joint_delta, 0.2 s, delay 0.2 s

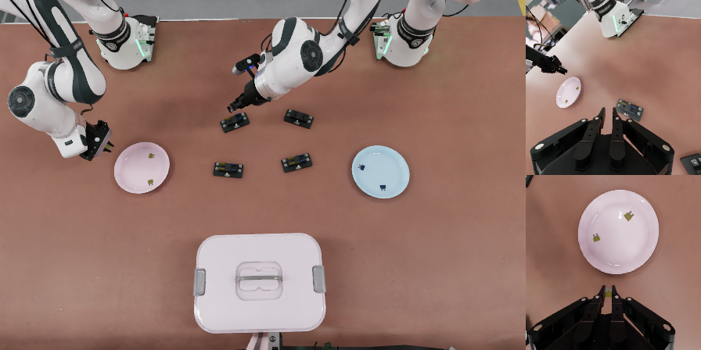R joints -6 7 6 -147 8 146 -72, 411 -513 61, -14 9 -99, 90 -41 -16, 16. L joints -41 25 -21 -117 -56 162 130, 316 -89 147, -11 -60 -79, -70 61 -37, 18. Camera 869 28 1034, -35 -3 -94, -1 100 -2

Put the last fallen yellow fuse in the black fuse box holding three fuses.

R525470528538593371649484 L500500500500500500500499
